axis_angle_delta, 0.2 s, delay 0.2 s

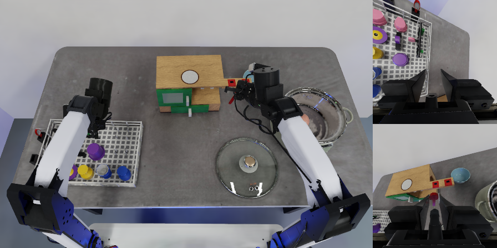R 468 -178 255, 73 18 -66, -2 -96 -29, 21. L 415 313 180, 41 37 -83, 89 4 46, 38. Camera -4 8 915, 46 -1 -89, 0 -100 1

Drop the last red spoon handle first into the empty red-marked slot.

right position: 1.7 -4.0 3.2; rotation: -0.86 -0.49 0.14 19.1; gripper: 0.0
left position: -1.2 12.5 -3.3; rotation: 0.78 0.62 0.08 26.5; gripper: 3.8
